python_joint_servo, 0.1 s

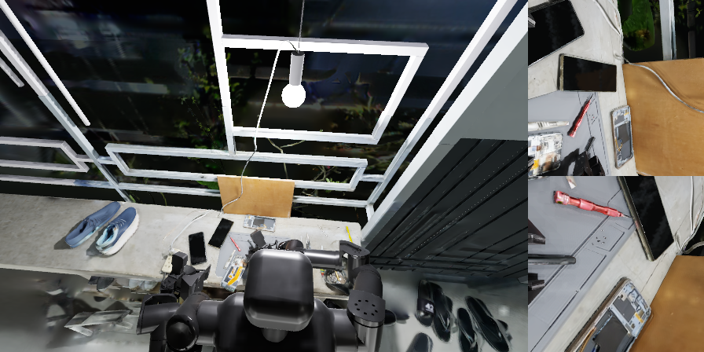R joints -50 -24 95 -101 -80 21 -45, 388 103 18, 53 46 -71, 66 -75 0, 31. L joints 57 8 42 -160 21 52 -35, 255 322 164, 78 -24 -58, -28 -96 3, 105. Camera -73 19 1199, 62 4 -79, 6 -100 0
right.servo_j([-0.866, -0.415, 1.658, -1.767, -1.404, 0.363, -0.781])
right.gripper.move(0.031)
left.servo_j([0.990, 0.133, 0.741, -2.794, 0.364, 0.908, -0.609])
left.gripper.move(0.105)

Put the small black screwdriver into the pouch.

right.servo_j([-0.859, -0.410, 1.658, -1.756, -1.401, 0.352, -0.777])
right.gripper.move(0.000)
